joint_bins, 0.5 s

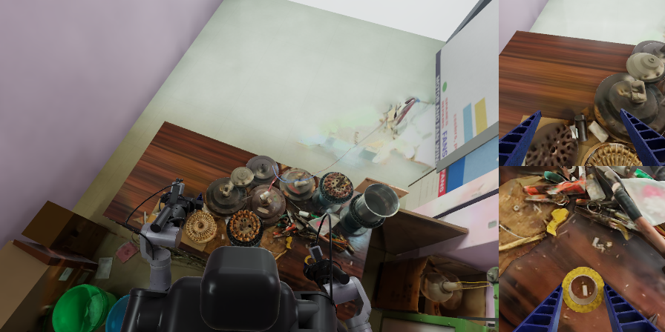R joints 41 -47 -6 -140 -42 54 -94, 194 -315 62, 46 17 -87, 35 -94 0, 51. L joints -8 9 7 -137 14 84 92, 439 220 210, 80 -11 -59, -15 -99 -1, 103. Camera 58 -32 1267, 44 0 -90, 3 -100 2

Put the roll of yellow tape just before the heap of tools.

107 133 127 136 132 143 147 25 128 128 128 128 128 128 128 255
